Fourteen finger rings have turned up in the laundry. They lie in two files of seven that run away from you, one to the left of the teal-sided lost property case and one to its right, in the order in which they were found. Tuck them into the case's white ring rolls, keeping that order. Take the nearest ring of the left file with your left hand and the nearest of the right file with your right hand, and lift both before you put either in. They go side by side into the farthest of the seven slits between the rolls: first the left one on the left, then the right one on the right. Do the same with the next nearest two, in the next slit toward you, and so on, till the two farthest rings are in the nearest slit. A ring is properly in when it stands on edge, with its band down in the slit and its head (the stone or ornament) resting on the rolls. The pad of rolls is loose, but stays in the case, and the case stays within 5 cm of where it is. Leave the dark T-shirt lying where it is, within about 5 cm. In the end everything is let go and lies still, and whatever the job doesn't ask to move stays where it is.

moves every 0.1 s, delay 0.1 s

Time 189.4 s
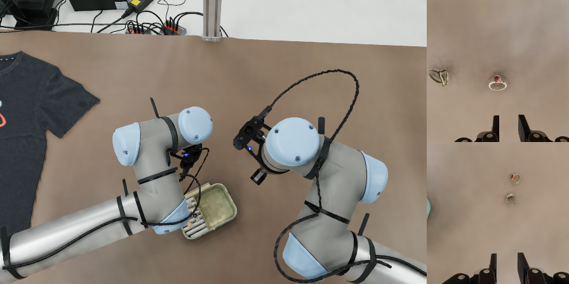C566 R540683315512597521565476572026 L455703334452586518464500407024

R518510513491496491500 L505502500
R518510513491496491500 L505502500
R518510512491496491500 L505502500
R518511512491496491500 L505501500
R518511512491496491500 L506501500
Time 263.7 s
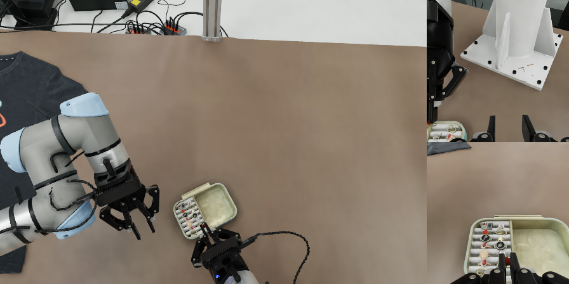C566 R497697276463560571589500546009 L465676270533565432410500456032

R498502500 L494496501
R498502500 L495497501
R499502500 L495497501
R499502500 L495497500
R499502500 L495497500
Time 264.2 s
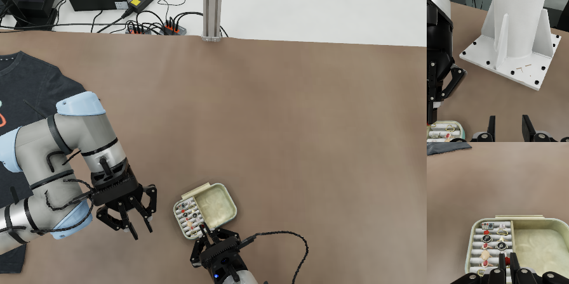C566 R496697276463560571589500546009 L464675270533565432410500456032

R499502500 L495497500
R499502500 L495497500
R498502500 L495497501
R498502500 L495497501
L496497501
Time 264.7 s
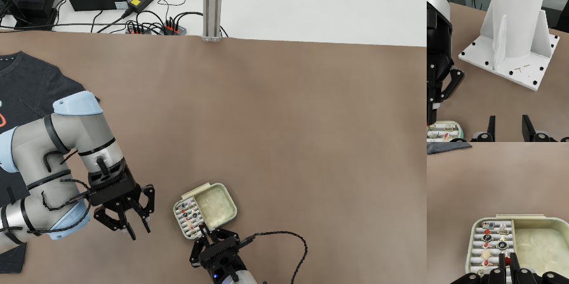C566 R496698276463560571589500546009 L463674269533565432410500456032

L496497501
L497498501
L498499501
L498499501
hold
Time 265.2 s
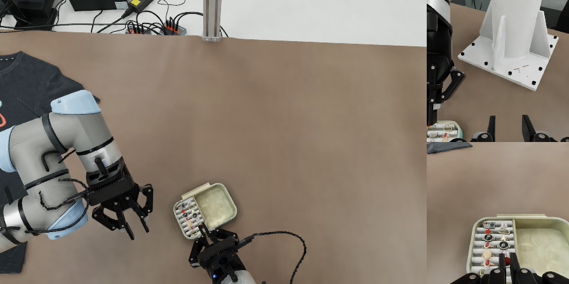C566 R495698276463560571589500546009 L462674270534565432410500456032

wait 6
R500501500
R501502500
R501503500
R501504500
R501505500
R501505500
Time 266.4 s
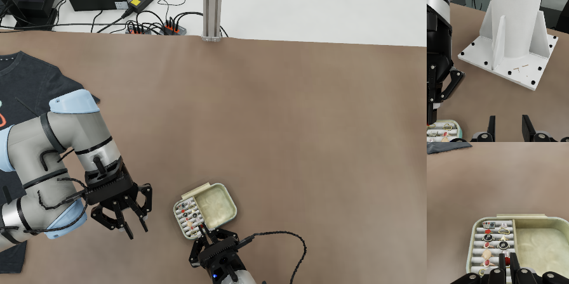C566 R496698276463560571589500546009 L462673270534565432410500455032

R501504500
R500504500
R500504500
R500504500
R500504500
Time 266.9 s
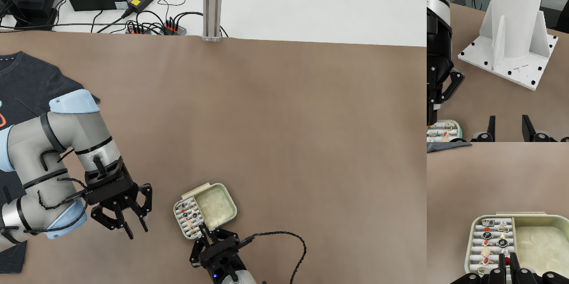C566 R496699276463560571589500546009 L462673270534565432410500455032

R500504500
R500505500
R499505500
R499505500
R499505500
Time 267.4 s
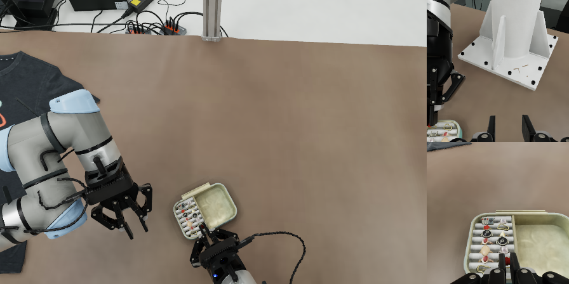C566 R496701276463560571589500546009 L462673270534565432410500455032

R500505500
R500505500
R500505500
R500504500
R500503500
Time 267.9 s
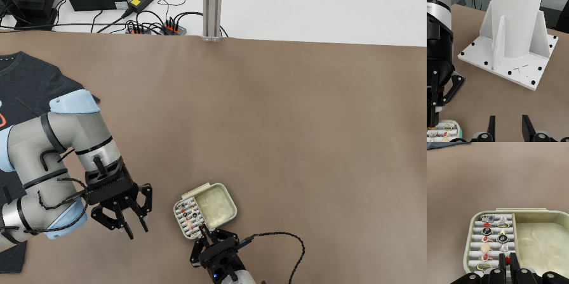C566 R496702276463560571589500546009 L462673270534565432410500455032

hold
hold
hold
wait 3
R500499500500500500514
R500499500500500500506
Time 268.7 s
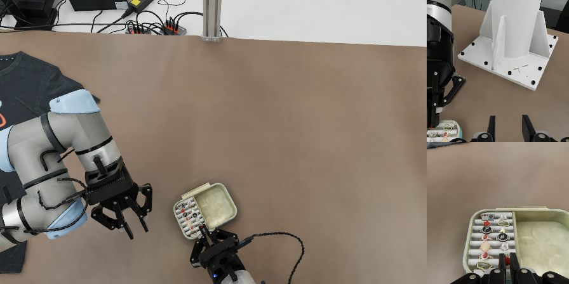C566 R496702276463560571589500546009 L462673270534565432410500455032

R500499500500500500506
R500499500500500500506
hold
hold
hold
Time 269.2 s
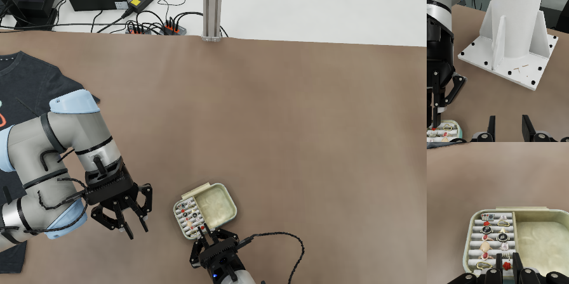C566 R496702276463560571589500546015 L462673270534565432410500455032

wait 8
R501493500
R503485500
R515473497500500500516
R528463494500500500516
R541456490500500500516
R550452488500500500516
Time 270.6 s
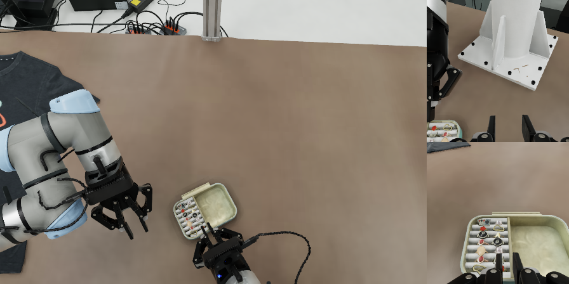C566 R500696275463560571589500546025 L462673270534565432410500455032

R556449487500500500506
R559448486
R560447486
R561447486
R546459489
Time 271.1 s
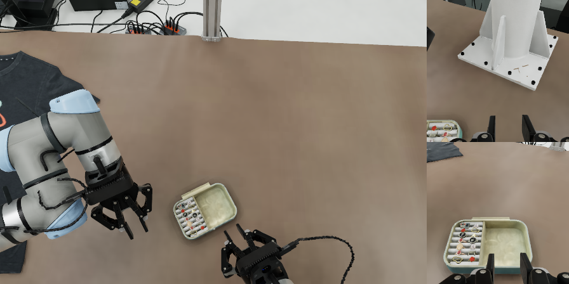C566 R517680272463560571589500546031 L462673270534565432410500455032

R532472493
R518484496
R508492498
R504496499
R501498499
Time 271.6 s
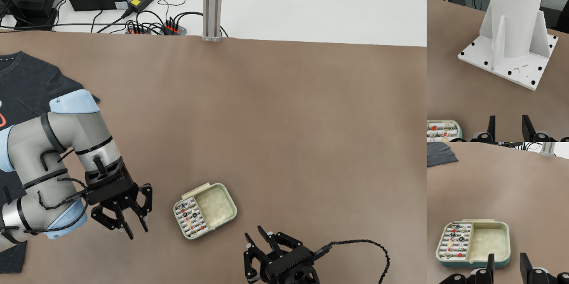C566 R525674270463560571589500546031 L462673270534565432410500455032

hold
hold
hold
hold
hold
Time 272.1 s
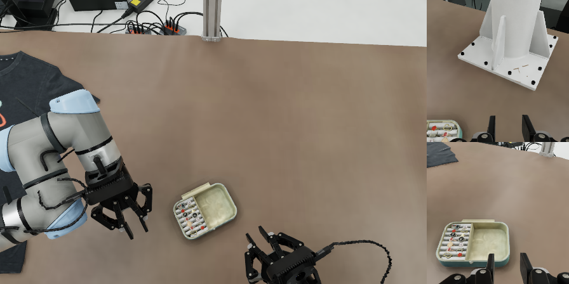C566 R525673270463560571589500546031 L462673270534565432410500455032

hold
hold
hold
hold
hold
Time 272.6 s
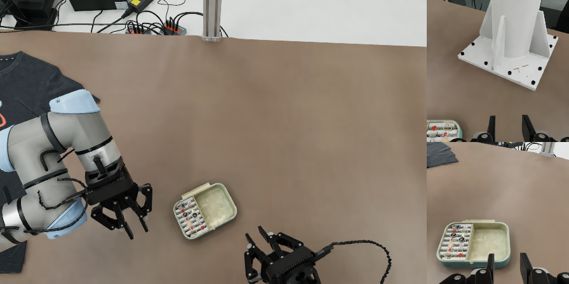C566 R525673270463560571589500546031 L462673270534565432410500455032

hold
hold
hold
hold
hold
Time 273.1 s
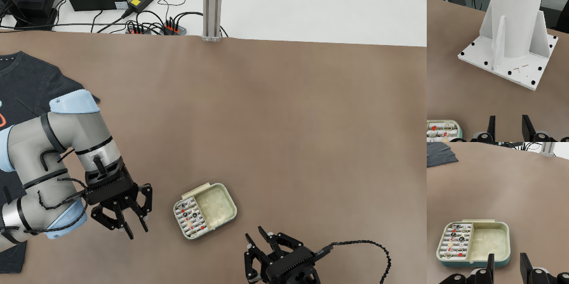C566 R525674270463560571589500546031 L462673270534565432410500455032

done
